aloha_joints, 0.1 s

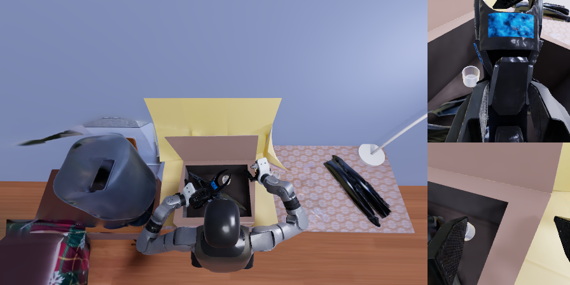R joints -35 -61 2 -18 101 62 -26, 331 -139 173, 69 41 -60, 38 -91 -18, 74. L joints 4 61 24 -48 -72 48 -32, 204 75 193, 40 -86 -33, -87 -47 17, 32. Camera -86 12 1219, 47 3 -88, 2 -100 -2
[0.068, 1.058, 0.410, -0.838, -1.248, 0.831, -0.554, 0.39, -0.617, -1.073, 0.031, -0.314, 1.771, 1.090, -0.461, 0.90]

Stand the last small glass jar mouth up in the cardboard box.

[-0.032, 1.056, 0.200, -0.804, -1.077, 0.788, -0.601, 0.00, -0.512, -1.118, -0.056, -0.284, 1.722, 1.069, -0.396, 0.91]
